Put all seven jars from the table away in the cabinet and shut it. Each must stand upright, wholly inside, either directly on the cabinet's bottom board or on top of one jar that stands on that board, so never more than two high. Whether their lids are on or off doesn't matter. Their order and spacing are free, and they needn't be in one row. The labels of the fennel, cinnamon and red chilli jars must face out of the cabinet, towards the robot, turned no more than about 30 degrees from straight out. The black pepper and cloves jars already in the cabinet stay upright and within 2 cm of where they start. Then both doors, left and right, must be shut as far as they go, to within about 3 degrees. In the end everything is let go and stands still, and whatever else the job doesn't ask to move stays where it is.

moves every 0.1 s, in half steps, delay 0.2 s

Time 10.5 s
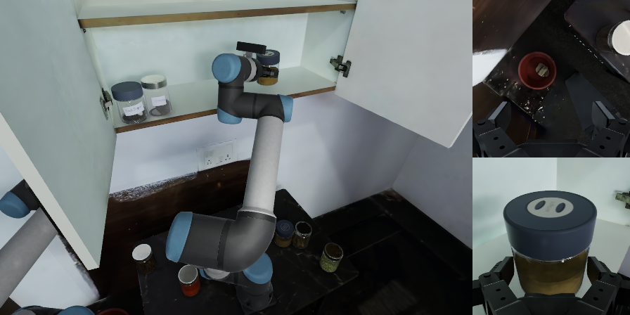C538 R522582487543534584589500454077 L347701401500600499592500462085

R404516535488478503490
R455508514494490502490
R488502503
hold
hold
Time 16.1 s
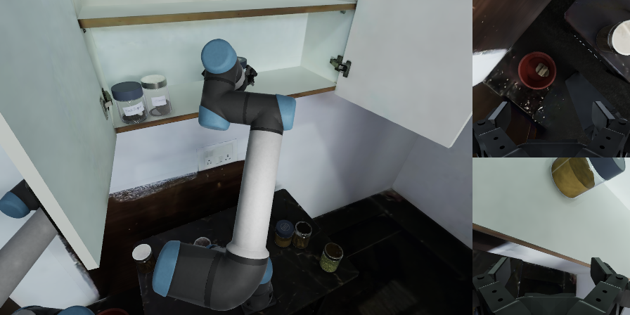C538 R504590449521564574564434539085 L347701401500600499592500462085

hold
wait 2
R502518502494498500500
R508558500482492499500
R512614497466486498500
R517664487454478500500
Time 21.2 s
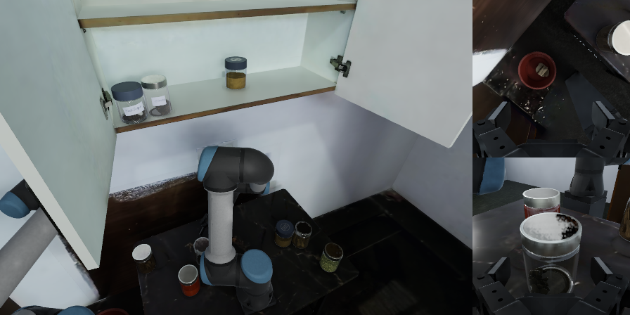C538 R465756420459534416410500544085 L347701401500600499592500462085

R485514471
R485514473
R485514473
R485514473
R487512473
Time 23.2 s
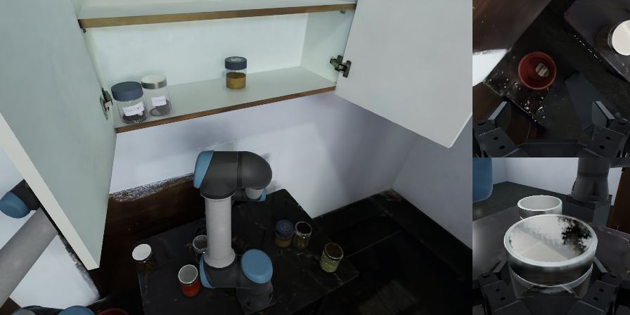C538 R460755408459533415410500544078 L347701401500600499592500462085

R500476502
R500488502
hold
hold
hold
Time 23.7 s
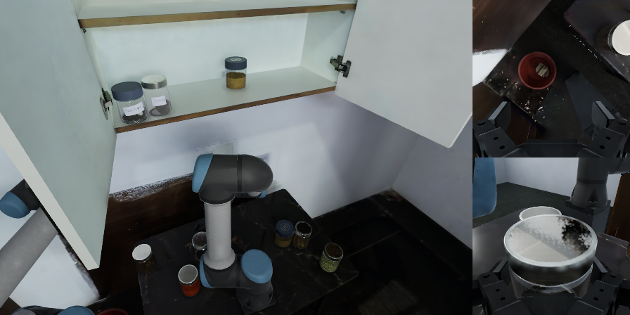C538 R460750408459534415410500544078 L347701401500600499592500462085

R500496510502502498490
R503488528504510496490
R507476558506524494490
R518460591506538490490
R528444619509550486490
R545426642509562484490
R567406657511572482490
R592386667509582482490
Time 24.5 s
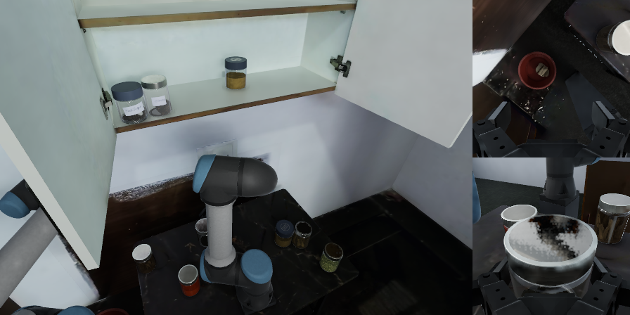C538 R463742425442541429424503564078 L347701401500600499592500462085

R618366664509588482490
R643346655507594486490
R666328636507600486490
R681312611506604490490
R688298581508606492490
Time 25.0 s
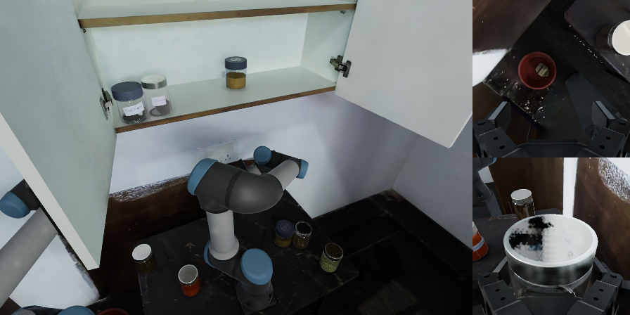C538 R487713460418553481480505598078 L347701401500600499592500462085

R688286549508606496490
R677280518510606498490
R661280492512604501490
R637284473514598501490
R610294459516592503490
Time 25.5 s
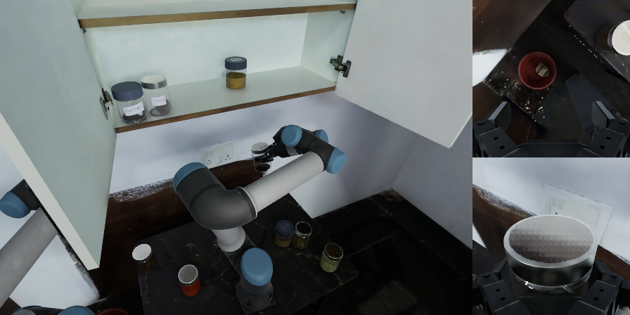C538 R528667474433555550559499581078 L347701401500600499592500462085

R582306452518586503490
R558324453520580503490
R536342458518572501490
R518364467518564501490
R505384474516556501490
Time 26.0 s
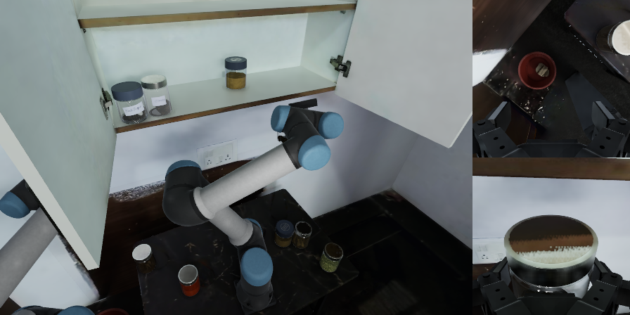C538 R549623465481545587597493524078 L347701401500600499592500462085

R499406484516546501490
R494426492512536499490
R494448498510526498490
R496468500506516498490
R498486500504506500490
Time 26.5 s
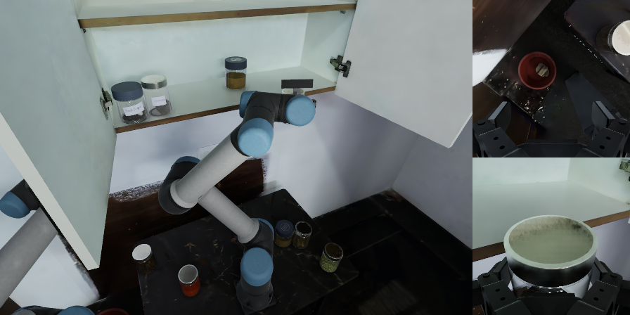C538 R549600461518534592598493484078 L347701401500600499592500462085

R500496500
hold
hold
hold
hold
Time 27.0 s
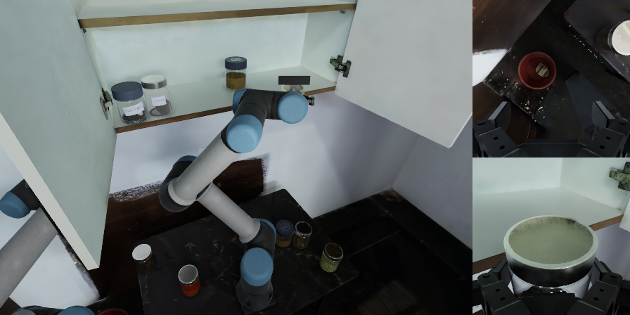C538 R549598461520532592598493481078 L347701401500600499592500462085

R502492500
R510476502498492500490
R524454507498484502490
R539436520498474504490
R552426539498468504490
R561426567496462504490
R567434599496458504490
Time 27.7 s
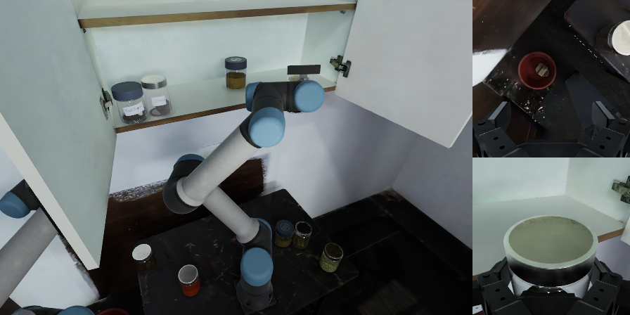C538 R554589463510533594599494492078 L347701401500600499592500462085

R564450637498456506490
R548470670498456504490
R525492695498458504490
R498510706498460504490
R475524699500464506490
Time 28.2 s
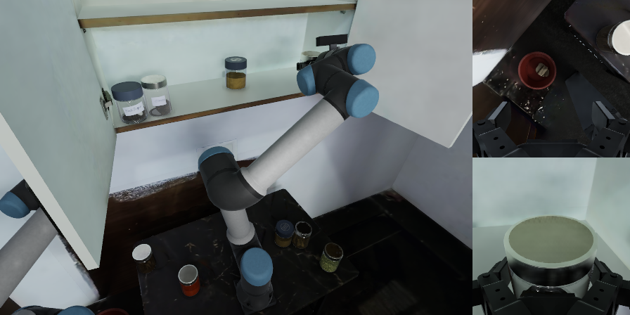C538 R566577490478535591597497524078 L347701401500600499592500462085

R456532676500470504490
R453532640500478502490
R464524590500486502490
R484512541500494500490
R495504512
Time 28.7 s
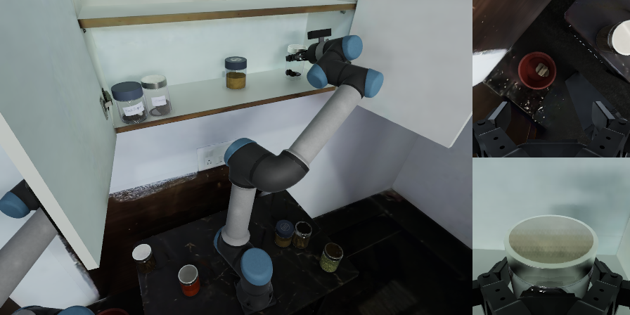C538 R560582529456534583588500547078 L347701401500600499592500462085

hold
hold
hold
R500508502
R500514502
R500512500500500500514
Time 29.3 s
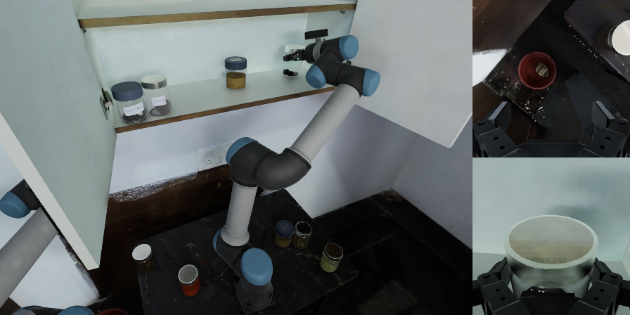C538 R559583532455534582588500548078 L347701401500600499592500462085

R498506500500500500507
R498500498500500500507
hold
hold
hold
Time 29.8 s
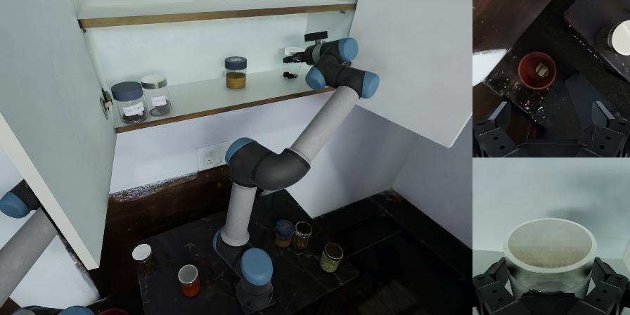C538 R559585533455534582588500548085 L347701401500600499592500462085

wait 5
R504492492
R509484484
R511476480
R513476481
R513476481
R513484487
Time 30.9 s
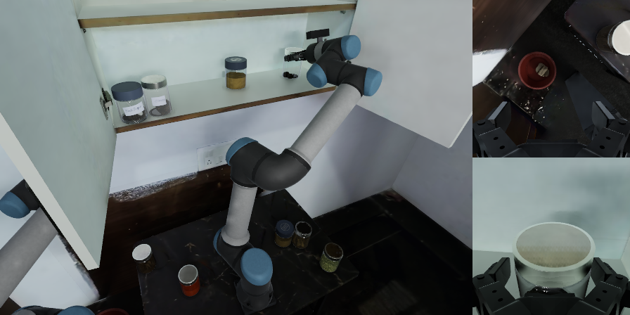C538 R560582530455534582588500548085 L347701401500600499592500462085

R508494494
R506502502
R504502502
hold
hold
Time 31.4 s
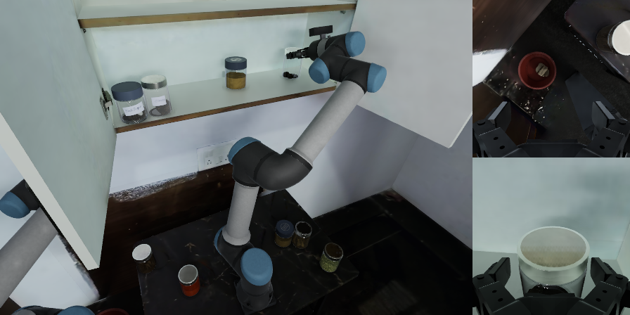C538 R561579527455534582588500548085 L347701401500600499592500462085

R509504484498502500500
R527512437494510498500
R542530374488520493500
R543552318482528489500
R520576293478530489500
R490592291478530491500
R465604316480526495500
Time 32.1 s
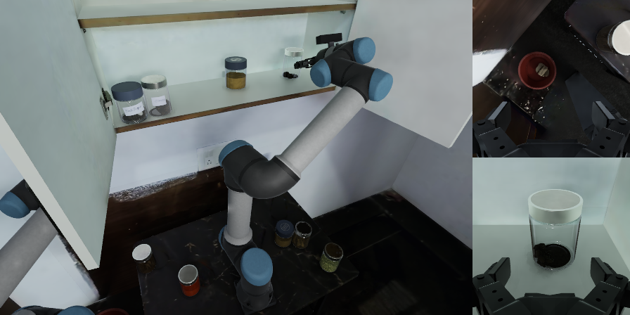C538 R568586504467542584593500537085 L347701401500600499592500462085

R455594358484520497500
R464568412490512500500
R482530463496504500500
R494508492
hold
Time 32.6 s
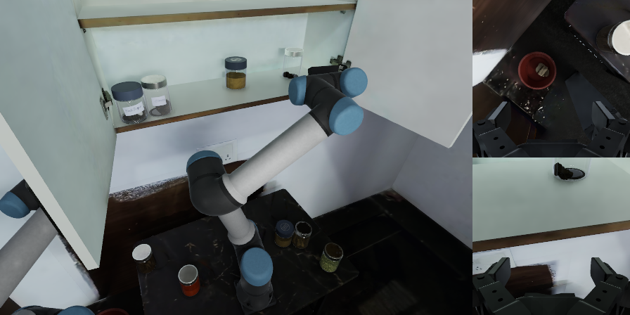C538 R562604471482553582598500521085 L347701401500600499592500462085

hold
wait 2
R480530507498492506500
R431598525493470522500
R358676539486444541500
R300718535483428553500
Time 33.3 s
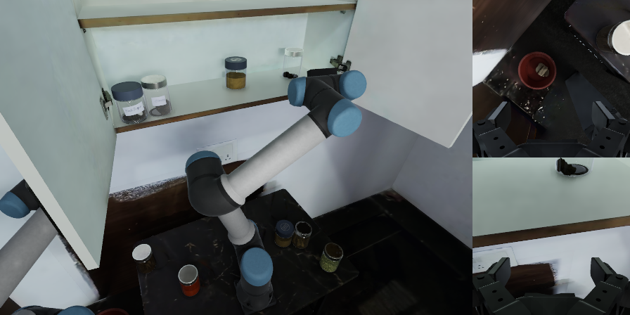C538 R560608472478554581597503525085 L347701401500600499592500462085

R355646515488450535500
R366620498490458532500
R404580489491470522500
R418568492493476520500
R480516497498494504500
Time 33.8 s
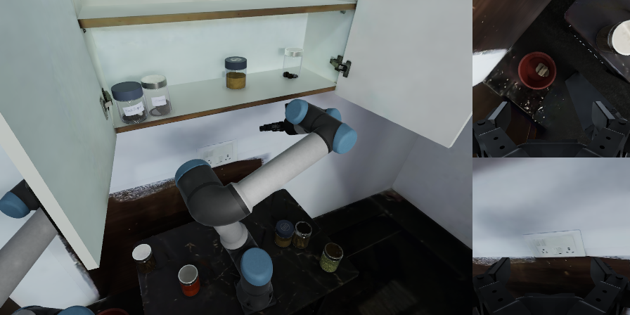C538 R527643476434547558575533558085 L347701401500600499592500462085

hold
hold
hold
hold
R496504502500496500500
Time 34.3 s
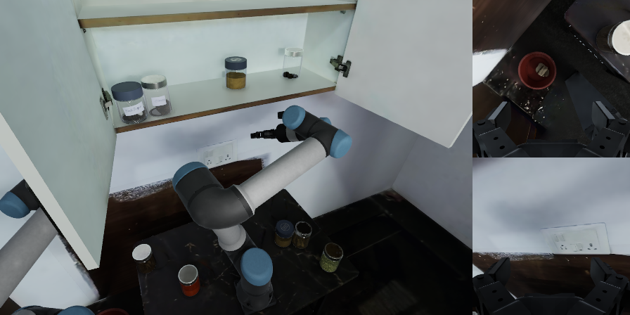C538 R521648475428545553569538562085 L347701401500600499592500462085

R484516509502490500500
R467534518504478498500
R447554527506468498500
R426574535508458496500
R402594537510448498500
R376612536514440499500
R351626525514434501500
